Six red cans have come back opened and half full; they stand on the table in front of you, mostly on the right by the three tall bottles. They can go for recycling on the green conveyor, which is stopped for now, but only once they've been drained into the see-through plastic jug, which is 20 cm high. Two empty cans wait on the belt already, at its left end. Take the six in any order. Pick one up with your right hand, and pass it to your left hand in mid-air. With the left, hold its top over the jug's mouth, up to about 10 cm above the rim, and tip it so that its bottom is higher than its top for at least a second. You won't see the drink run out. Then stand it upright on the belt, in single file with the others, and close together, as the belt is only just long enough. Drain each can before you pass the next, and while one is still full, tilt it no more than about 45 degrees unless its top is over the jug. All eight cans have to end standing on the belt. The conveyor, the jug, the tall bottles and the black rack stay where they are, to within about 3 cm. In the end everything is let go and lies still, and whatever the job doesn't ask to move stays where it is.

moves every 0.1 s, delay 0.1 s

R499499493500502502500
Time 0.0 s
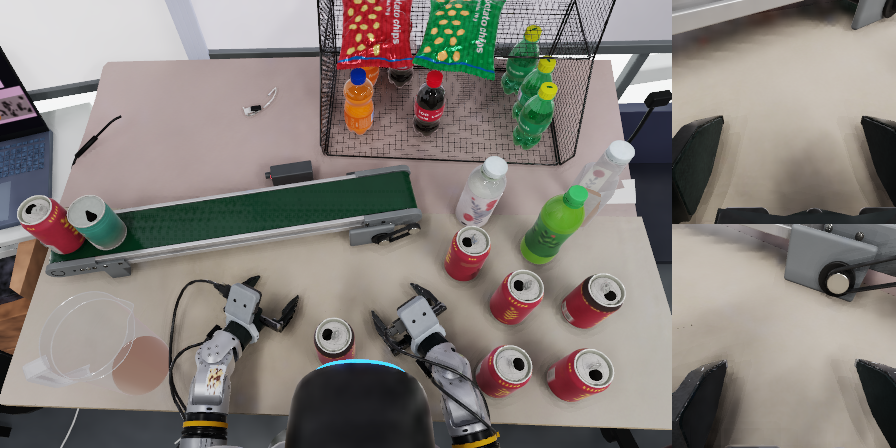C562 R515709322452534581583488554082e544690238 L464709329548533582587495451082e444687246

R498497487500503505500
R499492469499506511500
R500487457498508517500
R509484443496509521500
R517480439496508523500
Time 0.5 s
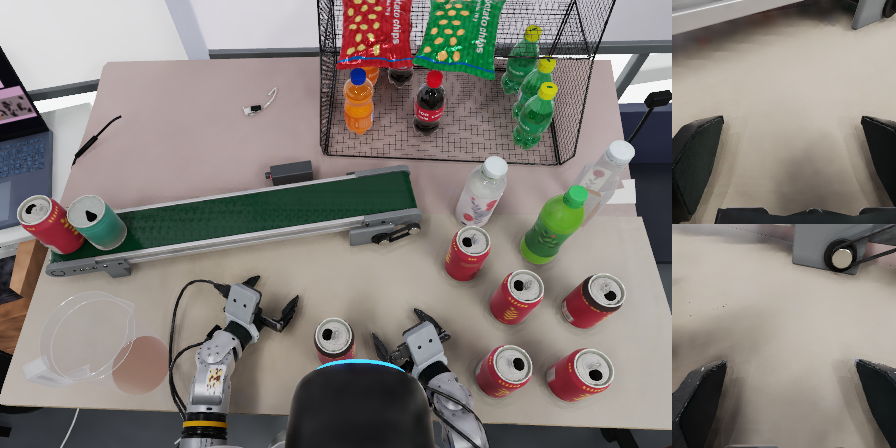C562 R516709309455532583588502547082e542687226 L464709329548533582587495451082e444687246

R527480437496507521500
R533482440497508518500
R539484446499510511500
R543487450500511505500
R546491462502512498500
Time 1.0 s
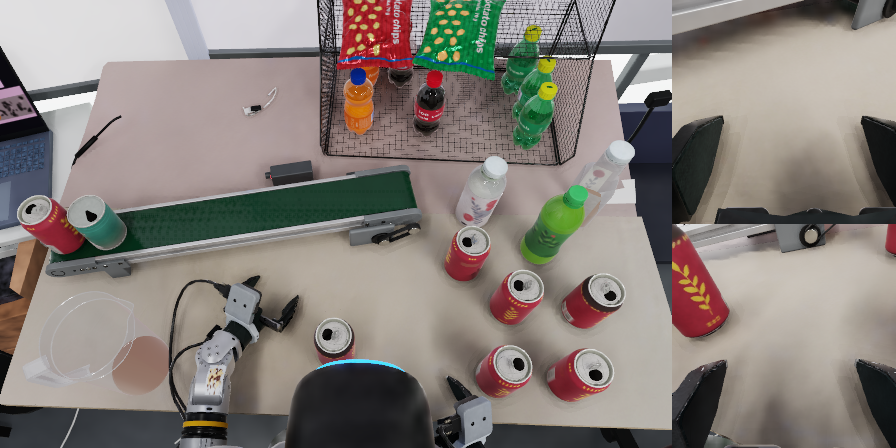C562 R530704279460528587590528532082e538668202 L464709329548533582587495451082e444687246

R547494471503512493500
R551495485505511488500
R554497492505511485500
R550497500505510485500
R544497503505508486500
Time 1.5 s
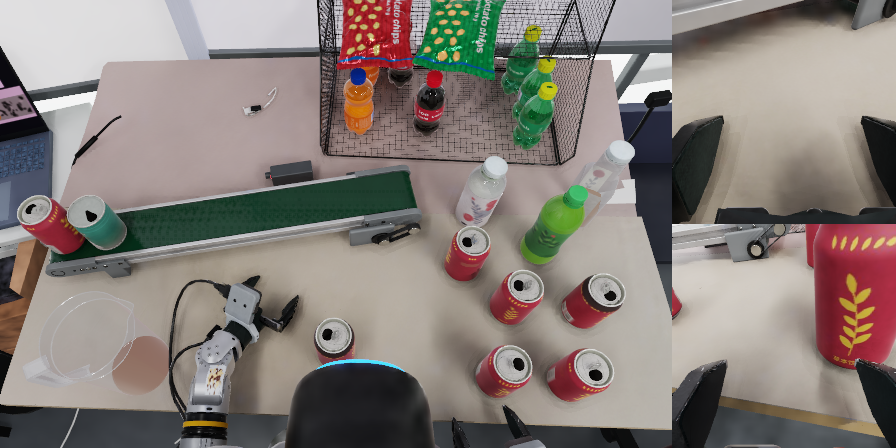C562 R547702273476526594597514521082e536662198 L464709329548533582587495451082e444687246

R532499502503506490500
R524500500501505493500
R515501498499503497500
R509501497499502498500
R506501496
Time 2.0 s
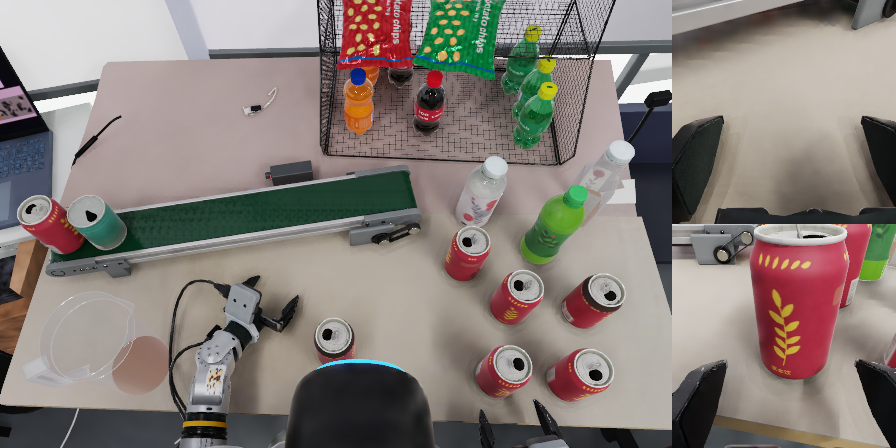C562 R557701275484523596599502516082e538665200 L464709329548533582587495451082e444687246

R505501495
R505501496
R505502496
R504502496
R503501497
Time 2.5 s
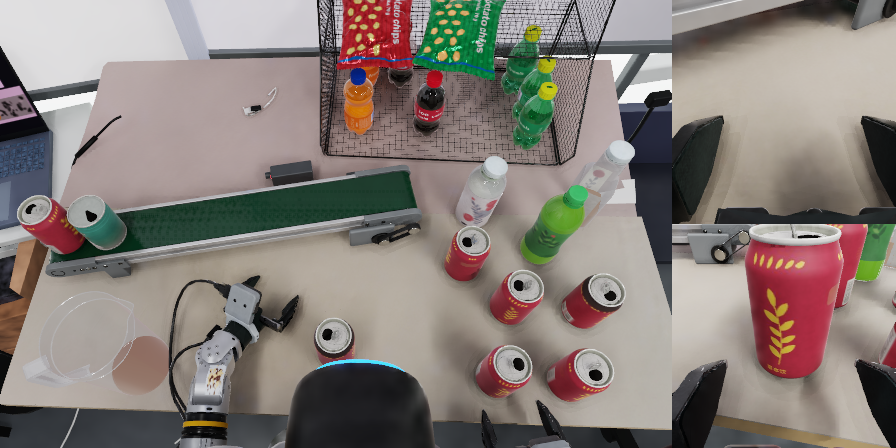C562 R558701274485523596599501515082e538665200 L464709329548533582587495451082e444687246

R502500498
hold
hold
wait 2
R498501512500496500500
R496503523500492500500
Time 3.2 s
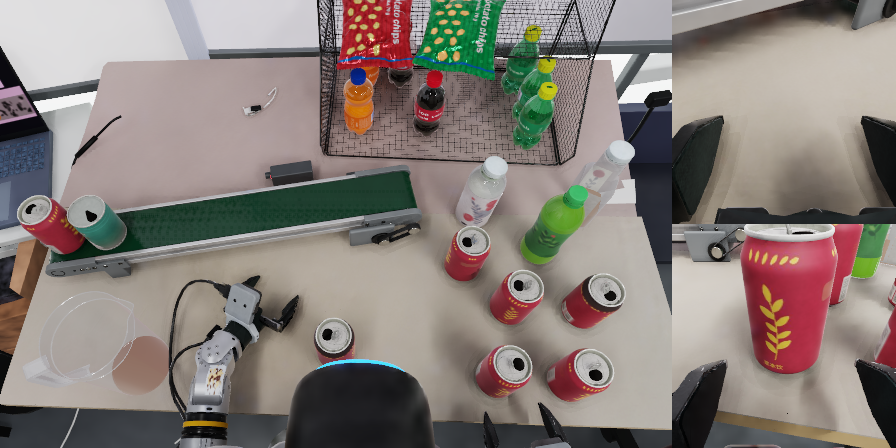C562 R558701274485524596599501515082e539665200 L464709329548533582587495451082e444687246

R496502521500492500500
R496504518499495500500
R496505518499497500500
R494504521500496500500
R494504517500497500500
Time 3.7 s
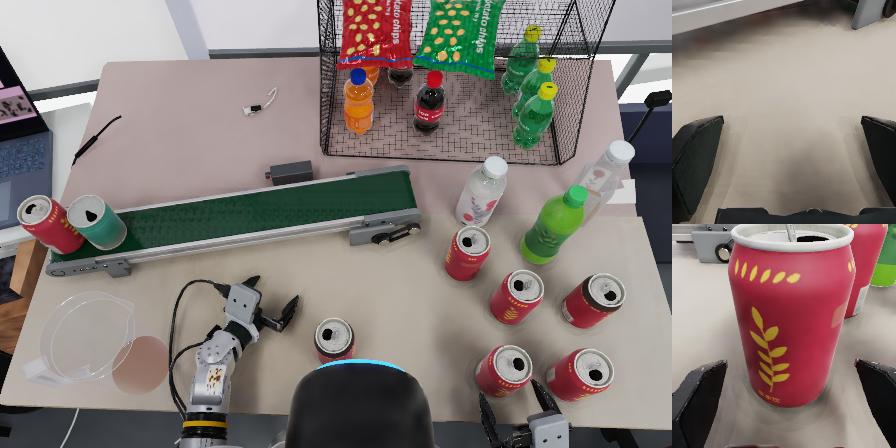C562 R557702283478524595597502523082e545669204 L464709329548533582587495451082e444687246

R495503513
R495503511
R495503511
R495502511
R495501511
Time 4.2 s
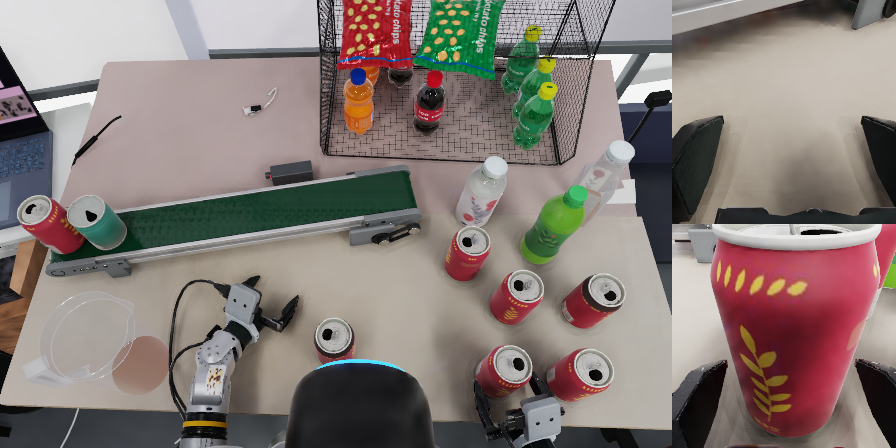C562 R556704288477524594597502524082e546672207 L464709329548533582587495451082e444687246

R496501507
R496500506
R496500506
R497499506500498499469
R497499505501498499469
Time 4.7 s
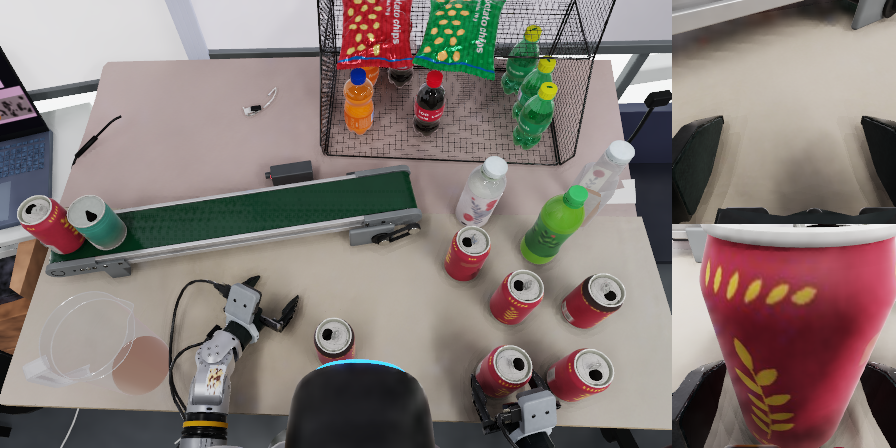C562 R556704290477525594597502524076e547674208 L464709329548533582587495451082e444687246

R497498503501498499480
R497498503501499499485
R498498503501499499485
R497498503501499500485
R498498503
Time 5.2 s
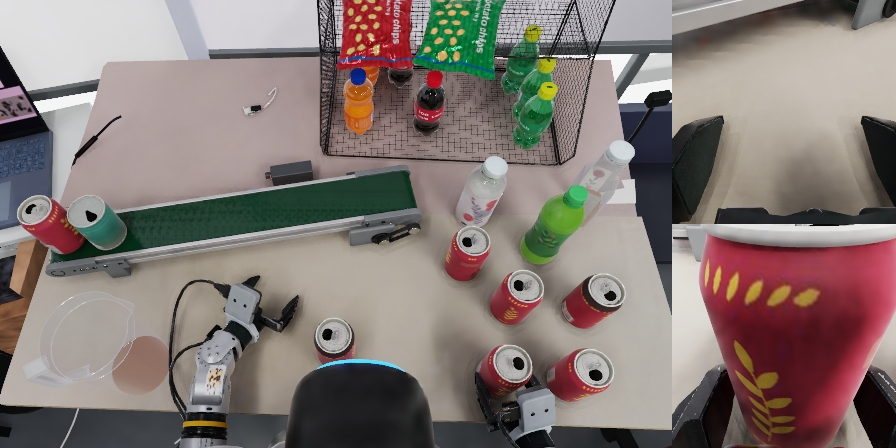C562 R556704290476525594597502524066e547674209 L464709329548533582587495451082e444687246

R498498502
R499498501
R499499501
hold
hold
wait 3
